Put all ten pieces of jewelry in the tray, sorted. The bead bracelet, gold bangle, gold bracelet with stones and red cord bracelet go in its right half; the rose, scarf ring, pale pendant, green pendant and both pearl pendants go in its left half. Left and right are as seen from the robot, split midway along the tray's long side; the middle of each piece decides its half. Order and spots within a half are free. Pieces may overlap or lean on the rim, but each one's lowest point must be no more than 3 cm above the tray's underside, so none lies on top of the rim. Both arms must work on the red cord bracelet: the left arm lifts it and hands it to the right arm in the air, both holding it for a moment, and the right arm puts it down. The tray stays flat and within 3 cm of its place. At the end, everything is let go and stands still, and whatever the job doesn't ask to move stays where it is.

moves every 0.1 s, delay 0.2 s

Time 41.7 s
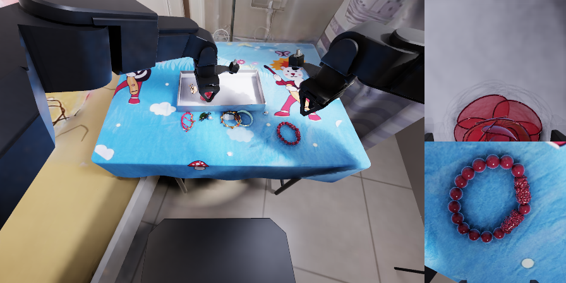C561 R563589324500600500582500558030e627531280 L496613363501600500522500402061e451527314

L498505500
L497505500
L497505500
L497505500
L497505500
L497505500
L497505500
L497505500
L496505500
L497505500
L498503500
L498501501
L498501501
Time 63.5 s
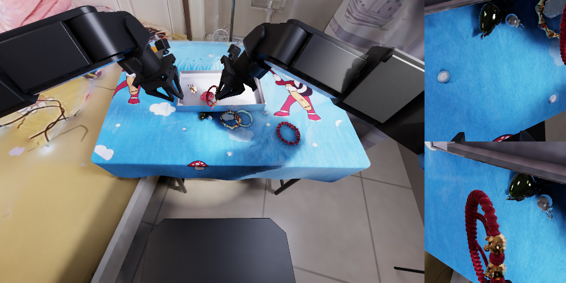C561 R504590339441580490580559511005e594549300 L475586332541591496590459484028e394534288

R533513537499502499500 L464501497505509510500
R530513533499500501500 L463501495505511512500
R525511529499501500500 L468501494503508510500
R523513525499501500500 L468500495504508509500
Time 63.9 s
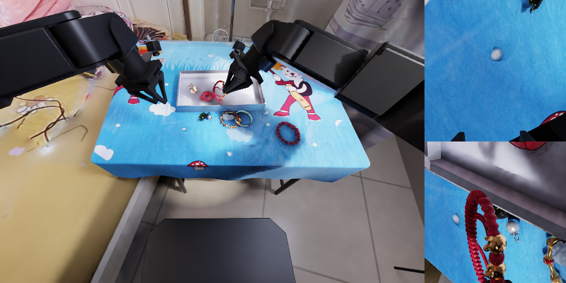C561 R511594348439578485576563517005e595548301 L462587329528596495591472469028e389529284

R518514522500498501500 L465502495505511511500e488477488
R515513519500499501500 L467501495504508510500e490475490
R513518515 L470499498504508511500
R511520511499501499500 L475500497504510510500
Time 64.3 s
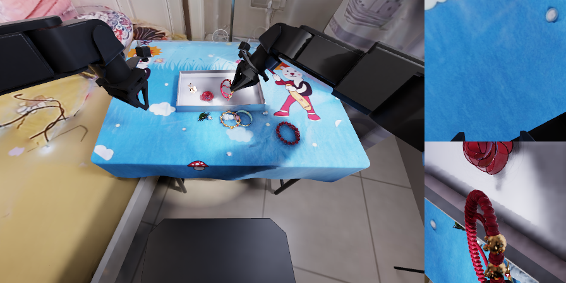C561 R516599355438576482573565520005e593548301 L450588327515599496589485457028e385523280

R509520508 L480501496503508508500
R507520506 L485500497502504506500
R506520503e496500502 L491499499502503504500e500484500
R506521500498502499500e497500501 L494498500502503503500e501483501
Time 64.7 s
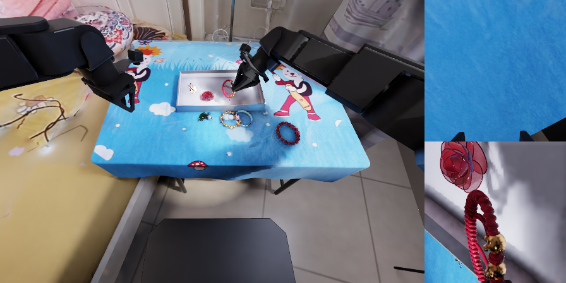C561 R517602358438576483573565522005e591549302 L443589326505600498585495447028e384518278

R507518500498502499500 L493496500501502503500
R506511504 L496499498501502502500
R505511502 L496499499
R504513500 L497498499e501488500
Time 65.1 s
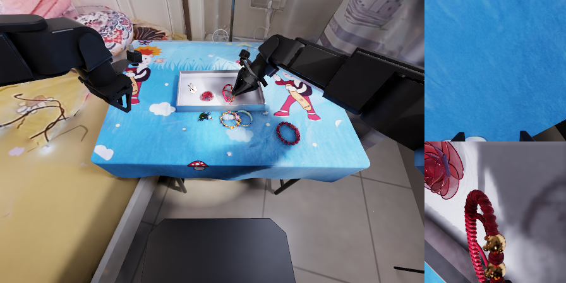C561 R518607358438576483573564522005e590549303 L441589326501600499583498444028e384514279

R504515500 L497497501e502486501
R505515500 L498497500
R505513500498502499517
R506510500498502499517e499498501
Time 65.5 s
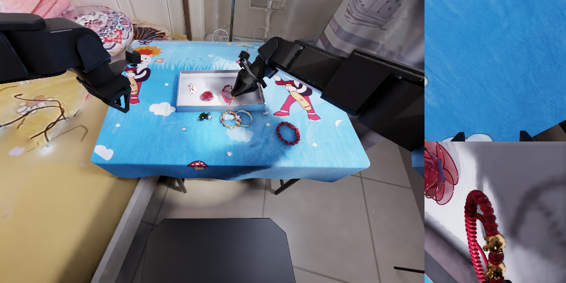C561 R517609358437576483573565522005e589550303 L440588326500600501583500444028e384512279

R505508500498502499513e500498501
R507505501
R507503504
R506502504
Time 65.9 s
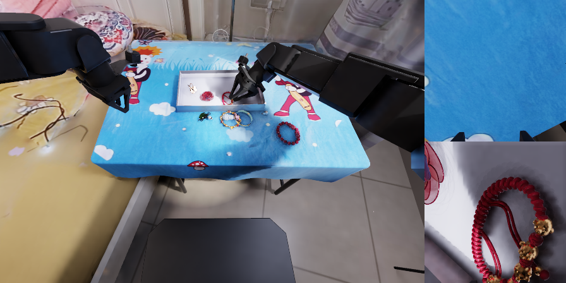C561 R517611357438576481573565521020e588550303 L440589326500600500583500444028e384511279

R507502504
R506502504
R506501504
R506501504
R506501504
R506501504
R506502504
R506501504
R504501502
R503500502
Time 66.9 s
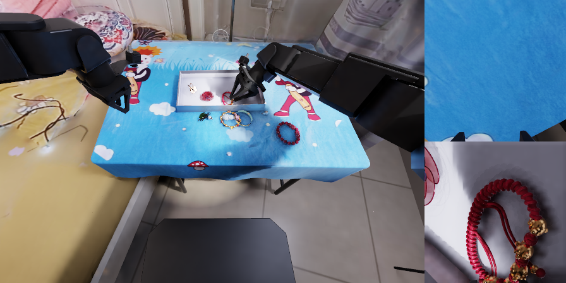C561 R518612357438576482573565520020e588550303 L440589326500600501582500443028e384511279

R503500501
R503500502
R503501501
R504500502
R503500502
R503500502
R503501502
R503500502
R503500502
R503500502
R503501501
R503501501
R503500501
R503499502
R503500502
R503500501
R507496502
R510491504
R512480504501500500515
R517468507501501499515
R514462506504499498510
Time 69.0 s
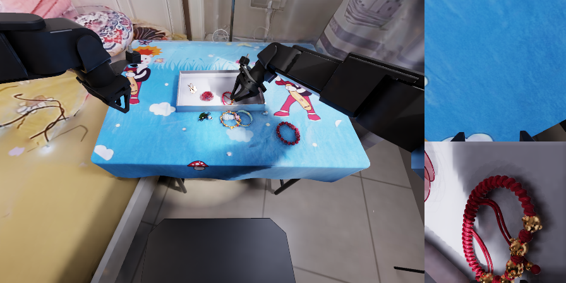C561 R519612357438576481574565519023e589549303 L440589326500600501582500443028e384511279

R506463504506496497500
R507473495507491493500
R514479491508489489500
R526485486508489488500e522470496
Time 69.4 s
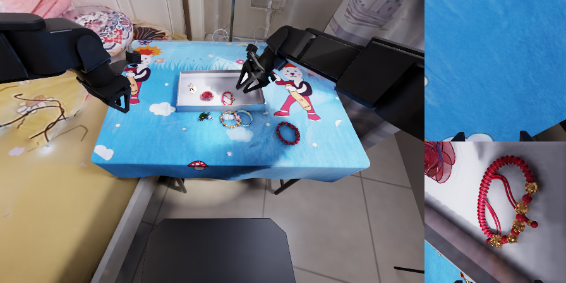C561 R524601358443580482576559525034e595542303 L440589326500600501582500443028e384511279

R533488482508490488500e527470492
R526491486506493491500
R522493485505493493500
R525496482505493493500
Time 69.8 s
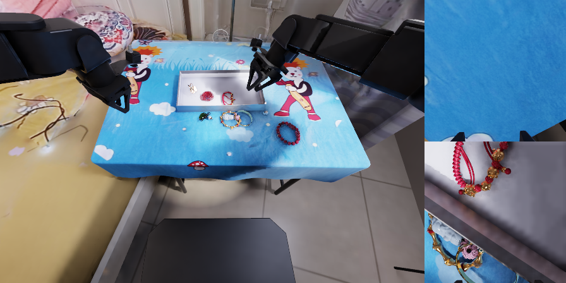C561 R535597352459590484581545539034e602534301 L440589326500600501582500443028e384511279

R530495478505492492500
R537494479506493491500e528478483
R534494479506492492500e525477484
R532494478506491492500
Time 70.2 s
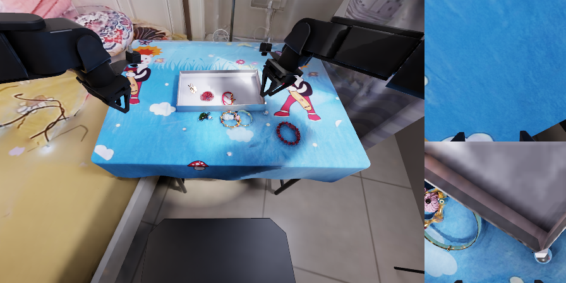C561 R545598346470594486581533548034e610530296 L440589326500600501582500443028e384511279

R520496485503495495500
R518498485503495494500
R519498487505493493500
R519497485505492493500
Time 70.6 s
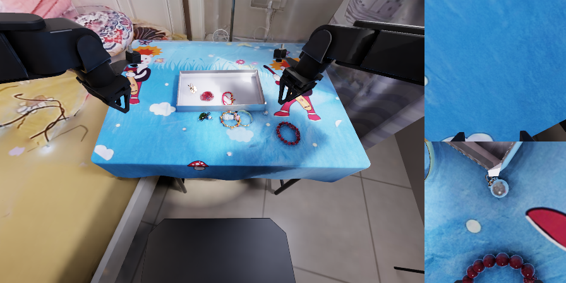C561 R555598340480598490580522556034e617525291 L440589326500600501582500443028e384511279

R517497490503496495500e509484492
R511499492503496496500e504485496
R509499493504494495500
R510501492504494494500
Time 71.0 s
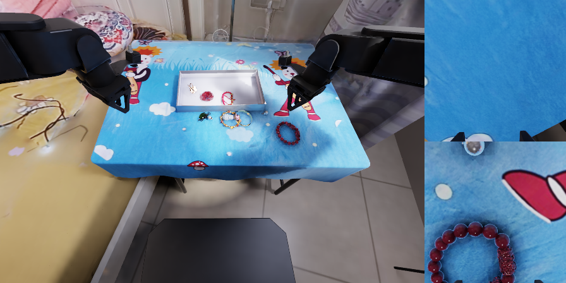C561 R561599336489599493576513563034e620522289 L440589326500600501582500443028e384511279

R509501493503496495500
R507499495502497497500
R505500497502497497500
R506502498503497496500e500491500
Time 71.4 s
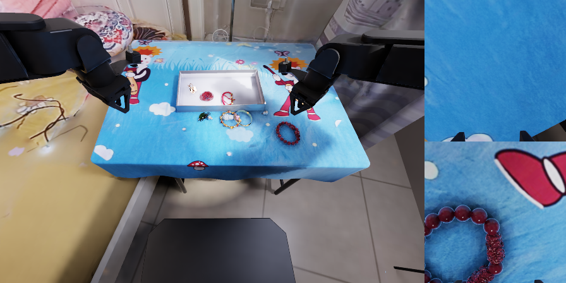C561 R564600334496600496573506568034e620520289 L440589326500600501582500443028e384511279

R504503497503497497500e499492502
R502499498502497498500
R500497499
R500496500
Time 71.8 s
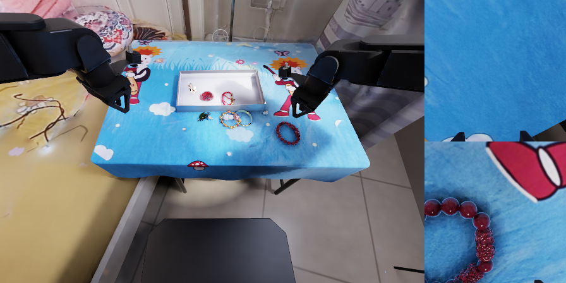C561 R566603333500600499571501571034e620519289 L440589326500600501582500443028e384511279

R500496500
R500496500
R500496500
R500496500
R500496500
R500497501
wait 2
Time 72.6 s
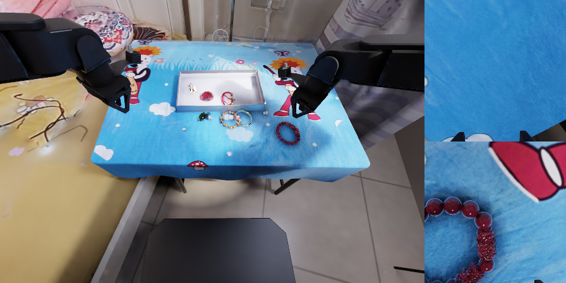C561 R565602333500600499570501571034e620519289 L440589326500600501582500443028e384511279

hold
R501504498
R501508495
R501518492
R501526490
R502529488497501499500
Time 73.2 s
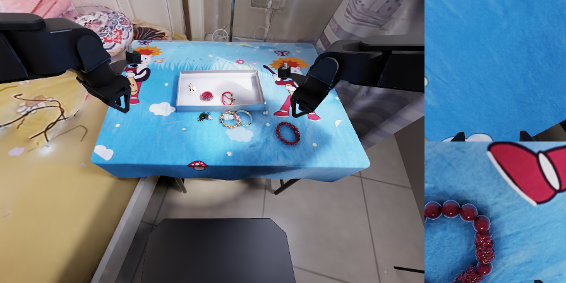C561 R565603334500600502569499572034e620519289 L440589326500600501582500443028e384511279

R502528489496501499500
R501522494
R501519498
R501518498
